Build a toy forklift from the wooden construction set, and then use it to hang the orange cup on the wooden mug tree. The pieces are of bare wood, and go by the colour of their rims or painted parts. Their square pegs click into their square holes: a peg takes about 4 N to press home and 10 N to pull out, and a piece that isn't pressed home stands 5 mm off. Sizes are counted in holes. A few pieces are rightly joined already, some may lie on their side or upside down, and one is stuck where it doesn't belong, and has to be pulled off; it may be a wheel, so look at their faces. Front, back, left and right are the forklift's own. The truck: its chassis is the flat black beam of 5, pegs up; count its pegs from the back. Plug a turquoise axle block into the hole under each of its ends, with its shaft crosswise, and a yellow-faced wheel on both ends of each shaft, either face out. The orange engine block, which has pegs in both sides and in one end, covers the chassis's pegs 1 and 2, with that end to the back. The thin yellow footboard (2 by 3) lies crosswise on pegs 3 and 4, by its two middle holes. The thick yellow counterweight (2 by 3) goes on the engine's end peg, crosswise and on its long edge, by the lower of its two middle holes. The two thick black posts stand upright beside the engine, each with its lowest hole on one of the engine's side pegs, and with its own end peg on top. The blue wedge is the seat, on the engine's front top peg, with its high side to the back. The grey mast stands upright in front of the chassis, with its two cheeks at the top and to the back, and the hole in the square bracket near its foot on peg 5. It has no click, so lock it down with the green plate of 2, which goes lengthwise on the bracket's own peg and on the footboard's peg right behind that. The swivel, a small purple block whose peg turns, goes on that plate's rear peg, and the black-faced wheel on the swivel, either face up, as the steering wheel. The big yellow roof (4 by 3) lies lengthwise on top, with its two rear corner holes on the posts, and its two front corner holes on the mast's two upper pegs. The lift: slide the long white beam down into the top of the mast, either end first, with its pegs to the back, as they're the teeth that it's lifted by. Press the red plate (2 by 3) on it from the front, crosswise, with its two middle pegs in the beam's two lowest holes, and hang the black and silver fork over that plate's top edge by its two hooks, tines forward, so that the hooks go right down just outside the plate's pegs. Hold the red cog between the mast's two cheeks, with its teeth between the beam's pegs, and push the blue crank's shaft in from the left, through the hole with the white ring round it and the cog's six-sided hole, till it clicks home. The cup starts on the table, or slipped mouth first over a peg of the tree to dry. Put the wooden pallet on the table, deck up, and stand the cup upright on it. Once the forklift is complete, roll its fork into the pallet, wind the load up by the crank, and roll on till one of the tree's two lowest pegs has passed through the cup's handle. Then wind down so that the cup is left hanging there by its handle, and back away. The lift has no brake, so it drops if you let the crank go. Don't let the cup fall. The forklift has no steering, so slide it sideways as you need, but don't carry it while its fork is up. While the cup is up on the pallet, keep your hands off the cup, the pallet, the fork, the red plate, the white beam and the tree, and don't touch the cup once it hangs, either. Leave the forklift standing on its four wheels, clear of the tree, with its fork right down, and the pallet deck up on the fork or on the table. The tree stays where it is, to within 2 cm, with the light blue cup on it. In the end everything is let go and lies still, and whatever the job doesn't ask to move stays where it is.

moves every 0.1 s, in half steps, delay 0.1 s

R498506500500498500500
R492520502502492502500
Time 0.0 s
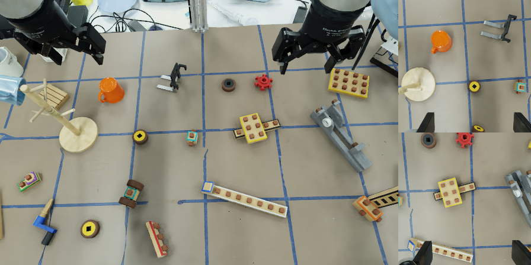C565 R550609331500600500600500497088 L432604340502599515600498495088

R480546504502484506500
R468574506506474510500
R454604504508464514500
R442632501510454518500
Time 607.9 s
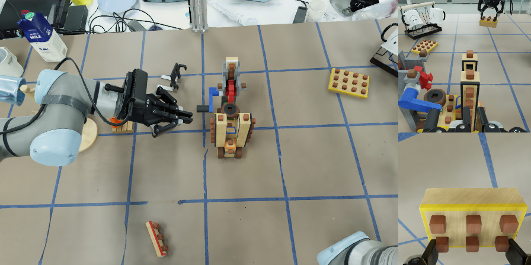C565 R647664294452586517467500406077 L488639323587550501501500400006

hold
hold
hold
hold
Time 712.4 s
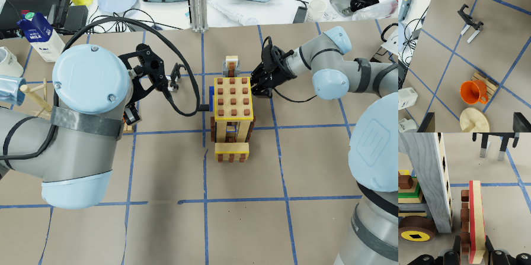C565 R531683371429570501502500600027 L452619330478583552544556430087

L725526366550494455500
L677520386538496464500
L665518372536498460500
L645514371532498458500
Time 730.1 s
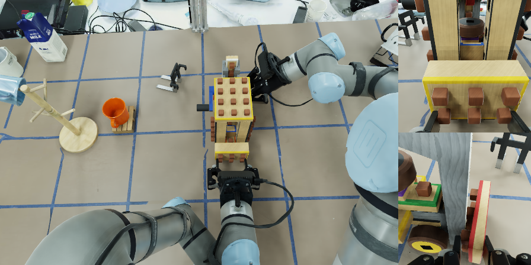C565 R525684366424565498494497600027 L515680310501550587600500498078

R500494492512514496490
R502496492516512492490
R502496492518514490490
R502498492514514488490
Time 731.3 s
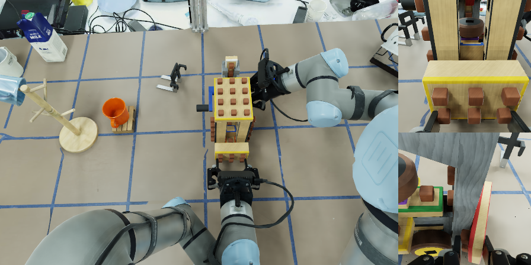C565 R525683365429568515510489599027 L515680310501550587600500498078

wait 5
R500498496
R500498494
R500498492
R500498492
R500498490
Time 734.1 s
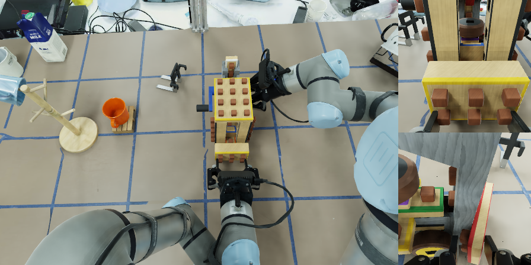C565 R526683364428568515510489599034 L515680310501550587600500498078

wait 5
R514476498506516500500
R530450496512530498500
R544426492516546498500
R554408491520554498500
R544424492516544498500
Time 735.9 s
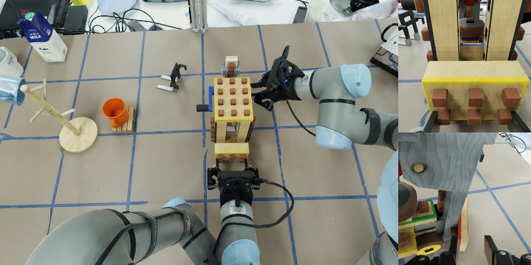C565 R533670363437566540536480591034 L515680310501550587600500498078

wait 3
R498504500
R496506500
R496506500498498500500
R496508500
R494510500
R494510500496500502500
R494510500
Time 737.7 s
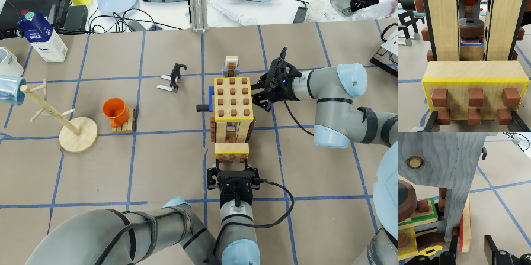C565 R532672363436567538536482592034 L515680310501550587600500498078

R494510500
R494510500
R494510500496500502500
R494510500
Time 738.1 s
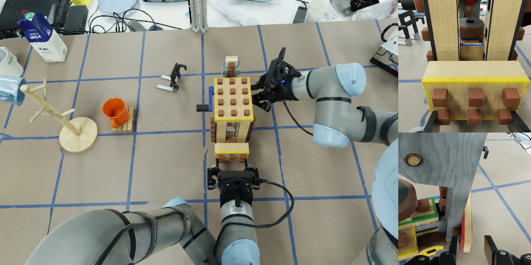C565 R532673363435567536535483592034 L515680310501550587600500498078

R496510500
R494508500
R494508498
R494508498496500500500
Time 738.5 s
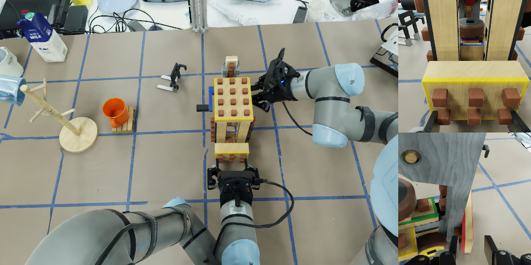C565 R531674363435567536535485592034 L515680310501550587600500498078

R494508500
R496510500
R496510500496500500500
R496510500
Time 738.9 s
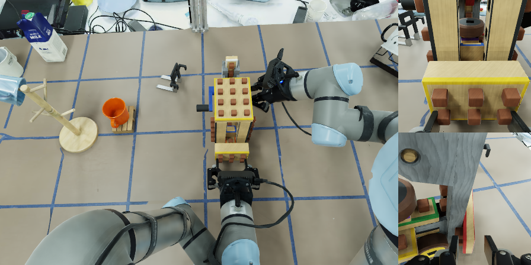C565 R531675363435568535535486593034 L515680310501550587600500498078

R496510500
R494510498496500502500
R496508498
R496508500
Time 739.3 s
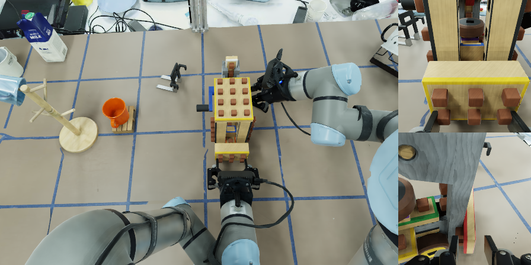C565 R530676363435568534535487593034 L515680310501550587600500498078

R494508500
R494508502
R494508502
R492508502
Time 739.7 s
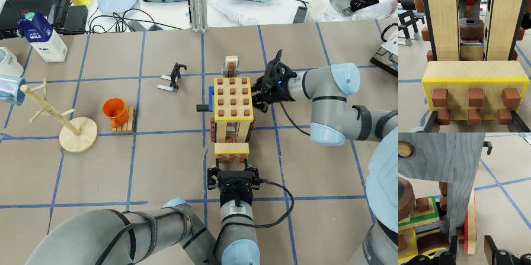C565 R530677363435568534535488593034 L515680310501550587600500498078

R492506502
R492506502
R494508502
R494508502
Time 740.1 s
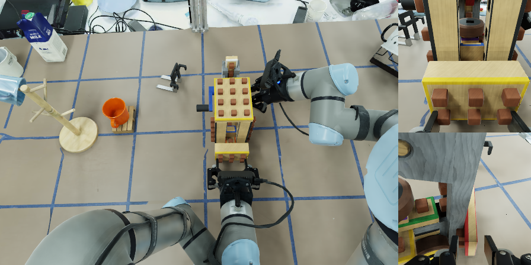C565 R529677364434568534535488593034 L515680310501550587600500498078

R494508502
R494508502
R494508502
R494508502
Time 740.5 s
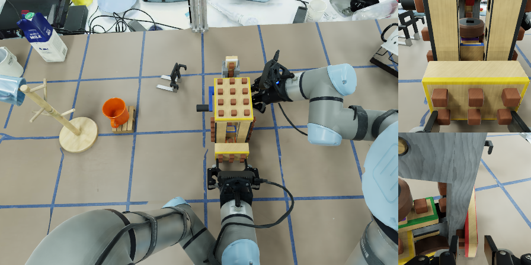C565 R528678364434568534535488593034 L515680310501550587600500498078

R494508502
R494508502
R494508504
R494508504
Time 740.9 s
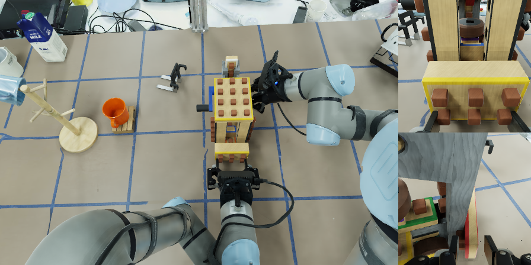C565 R528679364434568534535488593034 L515680310501550587600500498078

R492508504
R494506502
R496504500
R498502500
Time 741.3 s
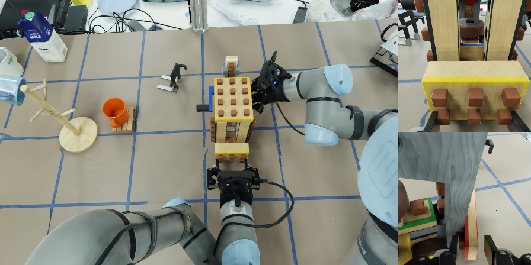C565 R527679365434568534535488593034 L515680310501550587600500498078

hold
hold
R498502500500500500467
R498502500500500500467
R498502500500500500467
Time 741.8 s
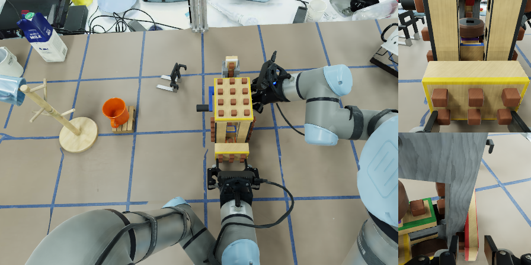C565 R527680365434568534535488593034 L515680310501550587600500498078

hold
R500500500500500500475
R500500500500500500484
R500500500500500500484
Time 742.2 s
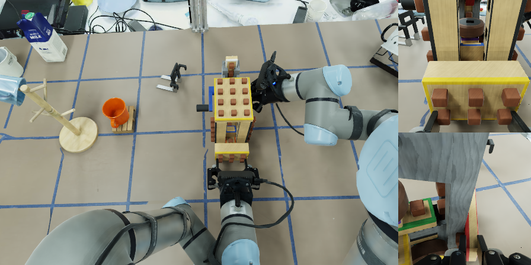C565 R527680365434568534535488593016 L515680310501550587600500498078

R500500500500500500484
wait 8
R500500502500496500490
R500502502498490500490
R500502504498486500490
R500502504498486500490
R500502504498486500490
R500502504498486500490
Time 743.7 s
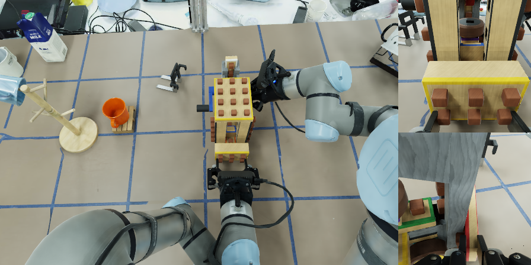C565 R527680365433568530531488595016 L515680310501550587600500498078

R500502504498484498490
R500502506496484498490
R500502506496482498490
R500502506496482498490
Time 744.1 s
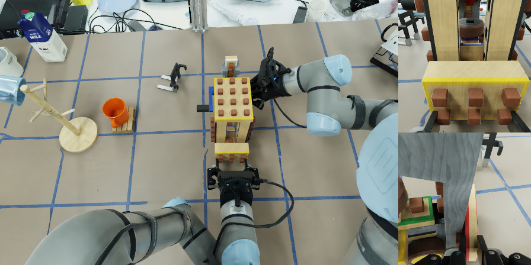C565 R527680366432568525524489596016 L515680310501550587600500498078

R500502506496482500490
R500502506498482500490
R500502506498482500490
R500502506498482500490
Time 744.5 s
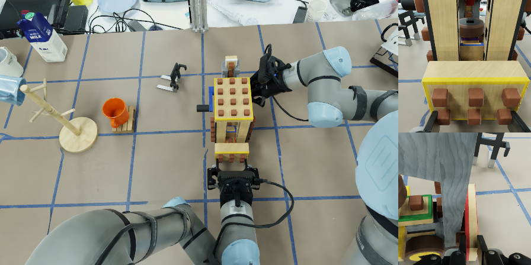C565 R526680367430569519517490598016 L515680310501550587600500498078

R500502506498482498490
R500502504498482498490
R500502504496482498490
R498502504496482498490
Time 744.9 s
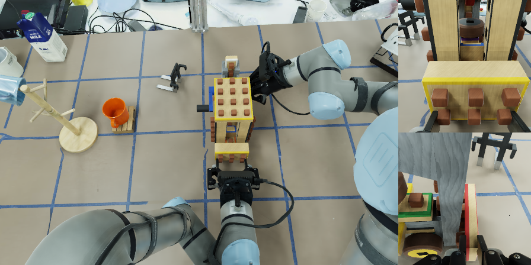C565 R526680368429569513509491599016 L515680310501550587600500498078

R498502506496482498490
R498502504492486500490
R500504502488490500490
R500504500484494500490
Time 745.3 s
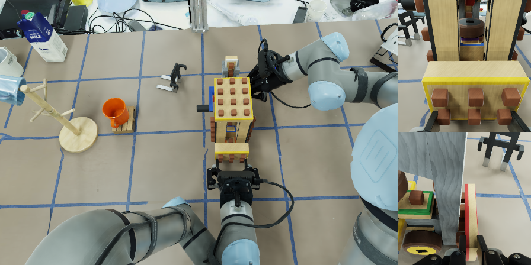C565 R526680368429570507502493600016 L515680310501550587600500498078

R500504498482498500490
R500504498486500500490
R500504498490500500490
R500504498494500500490
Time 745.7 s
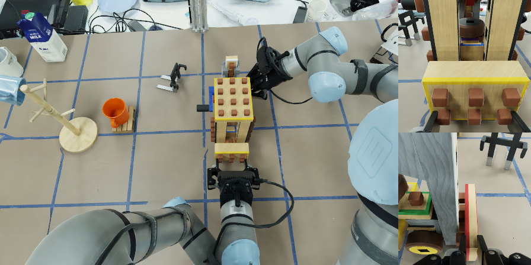C565 R526680368428570501500499600016 L515680310501550587600500498078

hold
hold
hold
hold
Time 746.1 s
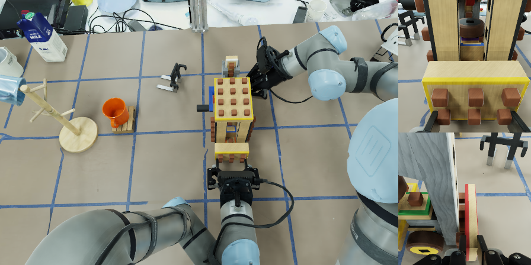C565 R526680368428570500500501600016 L515680310501550587600500498078

hold
R500502498
R500500498
R500500496
R500500494
R500500494
R500500492
R500500490
R500500490
R502500490
R502500492
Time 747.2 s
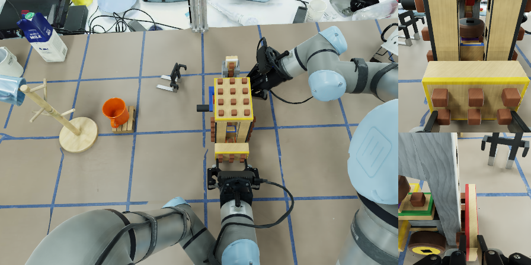C565 R526680367428570500500501600016 L515680310501550587600500498078

R502502492
R502502492
R502502490
R500502490
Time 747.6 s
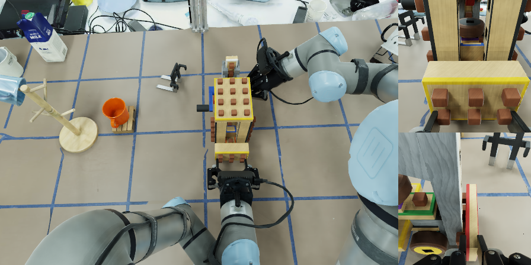C565 R526680367428570500500501600016 L515680310501550587600500498078

R500502490
R500500500
hold
hold
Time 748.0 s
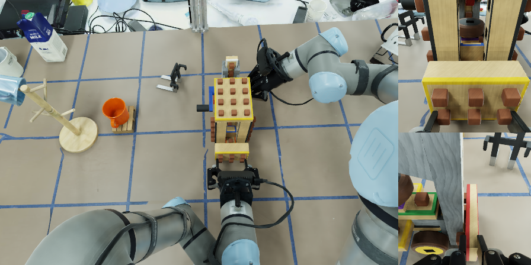C565 R526680366428570500500501600016 L515680310501550587600500498078

hold
hold
hold
hold
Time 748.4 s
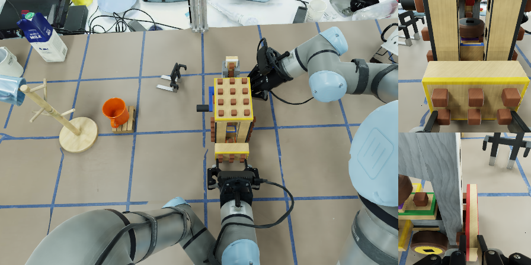C565 R526680367428570500500501600016 L515680310501550587600500498078

hold
R500502498500498500490
R500502498498496500490
R498502498498494500490
R498502498496492500490
R498502496496492500490
R500502496498494500490
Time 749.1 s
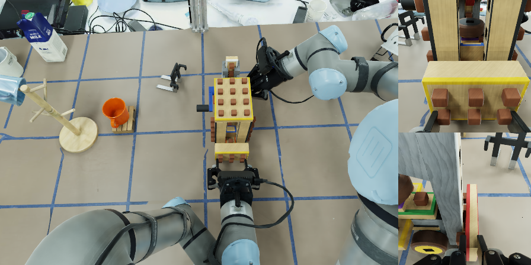C565 R526680367428570498498501600016 L515680310501550587600500498078

R500502494
R500502492
R500502492
R500500492
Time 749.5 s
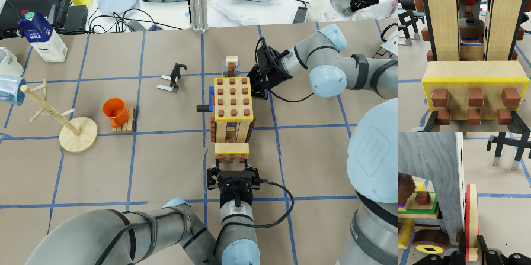C565 R526680367428570496496502600016 L515680310501550587600500498078

R500500490
R500500500
R500500500
hold
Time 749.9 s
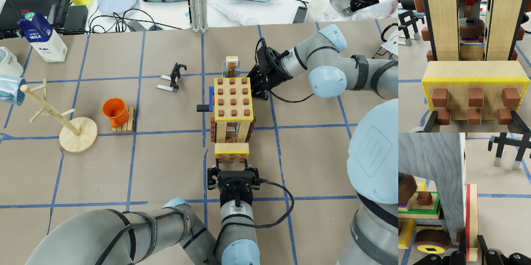C565 R526680366428570496496502600016 L515680310501550587600500498078

hold
hold
hold
R500500500500500500520
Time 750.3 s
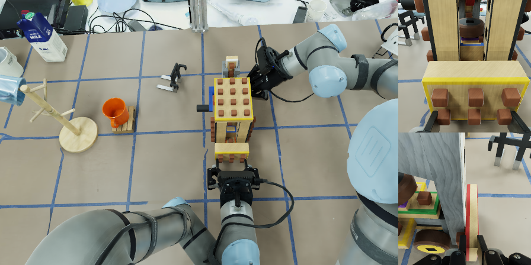C565 R526680366428570496496502600016 L515680310501550587600500498078

R500500500500500500520
R500500500500500500520
R500500500500500500520
R500500500500500500519
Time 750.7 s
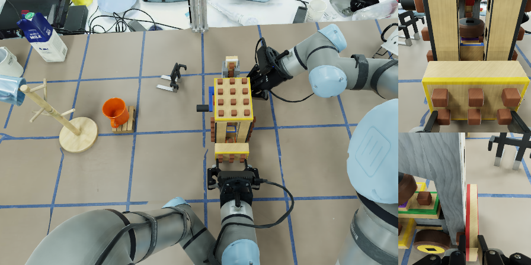C565 R526680366428570496496502600025 L515680310501550587600500498078

hold
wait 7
R522480502
R544458502
R542458504
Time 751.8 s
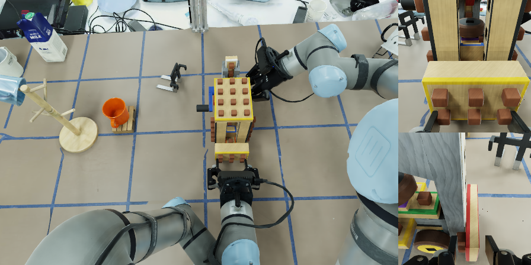C565 R526680366428570495496502600036 L515680310501550587600500498078

R534462504
R522476502
R512486502
R506492502
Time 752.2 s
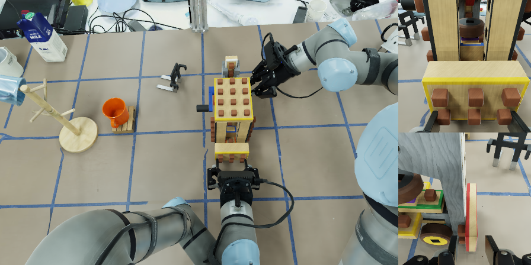C565 R531676366428570495496503600036 L515680310501550587600500498078

R504494502
hold
hold
hold
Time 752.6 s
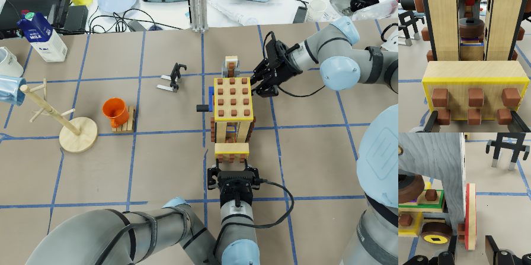C565 R532675367428570496496502600036 L515680310501550587600500498078

hold
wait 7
L500500500500500500514
L500500500500500500510
L500500500500500500510
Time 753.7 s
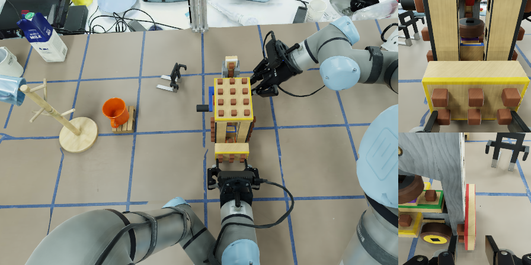C565 R531675367429570496496502600036 L515680310501550587600500498078

L500500500500500500510
L500500500500500500510
hold
hold
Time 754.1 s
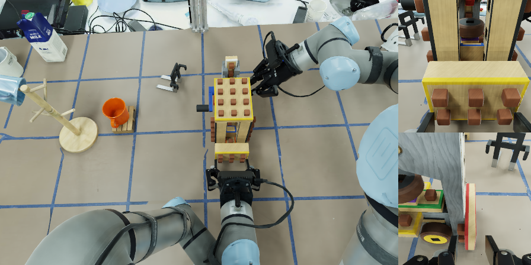C565 R531675367428570496496502600036 L515680310501550587600500498087

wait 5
L500480482
L500460466
L499440448
L499428436
L499394448500500500460
L500364462500500500460
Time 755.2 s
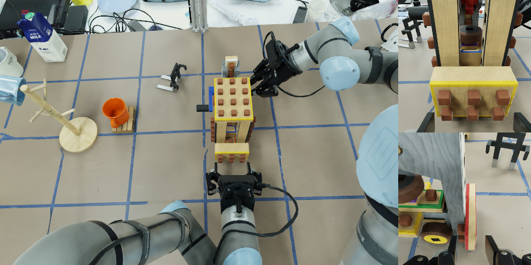C565 R531675367428570496496502600036 L515673305501550587600500499087

L500338476500500500460
L500320486
L498358492500500500460
L500352496500500500460
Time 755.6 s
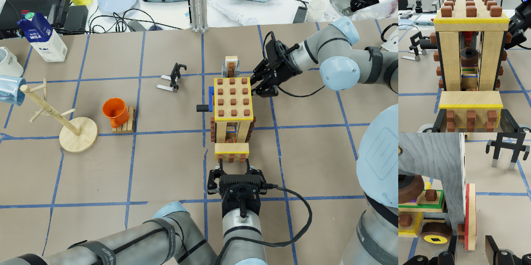C565 R531675367428570496496502600036 L515656302501550587600500499056

L500346496500500500475
L500330498500500500476
L500316498500500500478
L500354498500500500489
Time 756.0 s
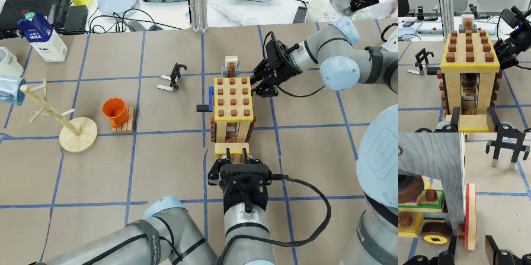C565 R531675367428570496496502600036 L515638302501550586600500499029

L500350498
L500346496
L500330498
L500316498
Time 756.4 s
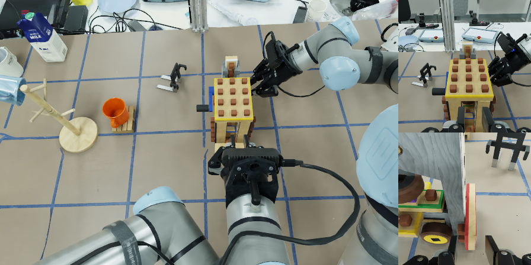C565 R531675367428570496496502600036 L515619302501550586600500499023

L500354498
L498350496
L498344496
L500330496
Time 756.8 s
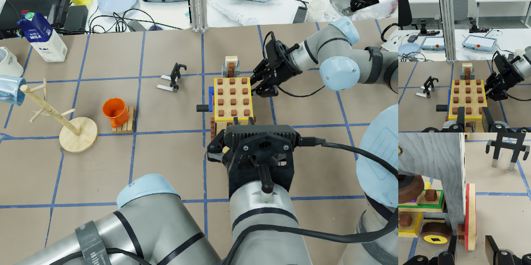C565 R531675367428570496496502600036 L515600302501550586600500499023

L500316498
L500354498
L500398498
L498440496
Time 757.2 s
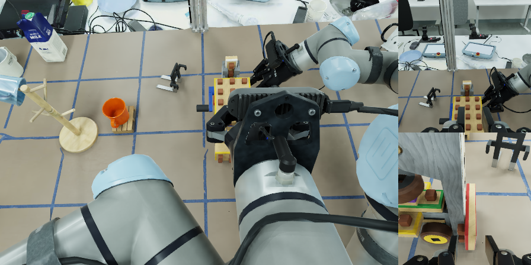C565 R531675367428570496496502600036 L515580302501550586600500499023

L500470496
L500484498
L500492498
hold
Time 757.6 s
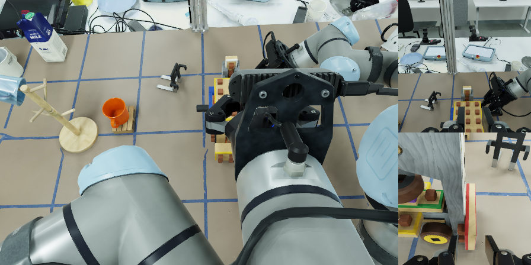C565 R531675367428570496496502600036 L515575301501550586600500499023

hold
L500504500
L500506500
L500506500
L500506500
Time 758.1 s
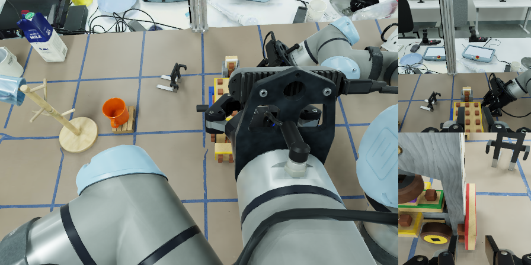C565 R531675367428570496496502600036 L515574301501550587600500499023

L500506500
hold
hold
hold
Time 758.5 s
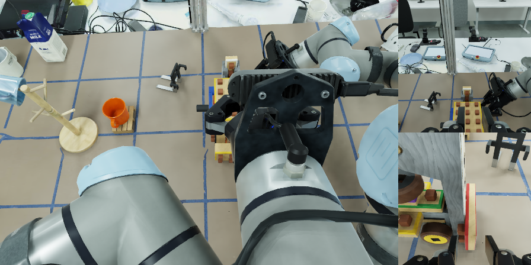C565 R531675367428570496496502600036 L515575301501550587600500499023

hold
L502510514498502502500
L505542552490504510500
L503590610476506520500
L492650678460510530500
L492632658464508526500
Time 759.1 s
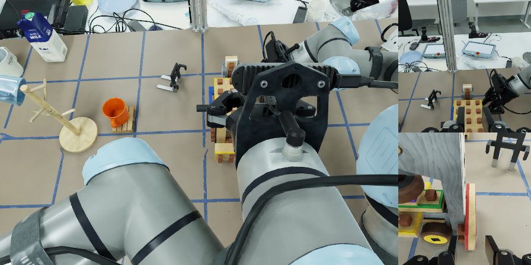C565 R531675367428570496496502600036 L515580307500554584600504497023

L468676702452512530500
L470636654462510522500
L440682697450514523500
L450642651460510516500
